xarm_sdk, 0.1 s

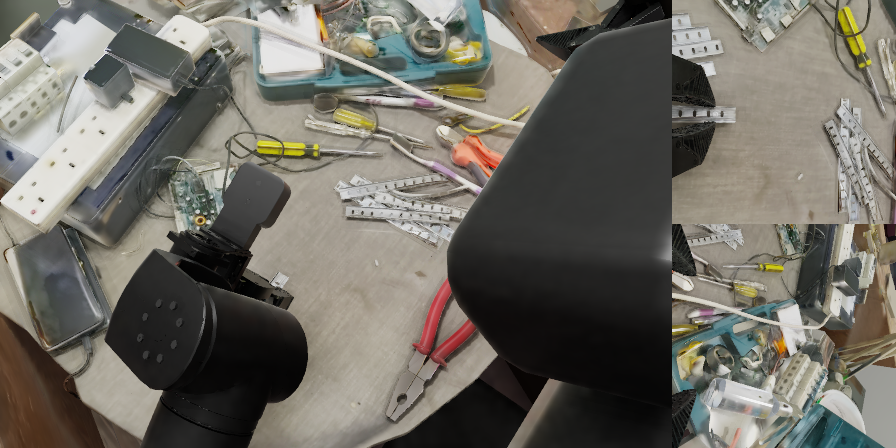R 271 -451 181, 77 29 -57, 37 -93 3, 95. L 344 -17 50, 3 -40 -91, -100 -7 0, 15. Camera 114 161 821, 25 -35 -90, -81 -59 0
right.set_servo_cartesian([271.0, -451.3, 180.5, 177.5, -54.9, 23.7])
right.set_gripper_position(850)
left.set_servo_cartesian([343.8, -17.0, 49.6, 179.9, -23.8, -85.8])
left.set_gripper_position(135)

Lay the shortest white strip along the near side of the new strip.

left.set_servo_cartesian([351.3, -4.4, 46.4, 179.9, -23.9, -80.3])
left.set_gripper_position(0)
